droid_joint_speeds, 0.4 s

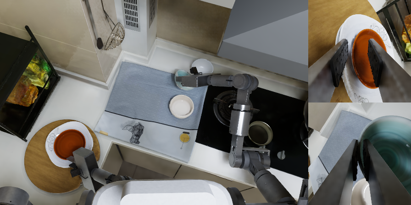R joints 134 -93 -82 -74 35 91 -11, 614 -121 143, 40 64 -65, 38 -76 -52, 6. L joints -65 -105 158 -119 95 122 -134, 246 354 95, 38 70 -61, 72 19 67, 25. Camera 12 32 1244, 40 -3 -92, -2 -100 2

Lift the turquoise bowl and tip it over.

[-0.01, 0.00, 0.87, 0.31, 0.88, 0.30, 0.58, 1.00, 0.00, 0.00, 0.00, 0.00, 0.00, 0.00, 0.00, 0.73]
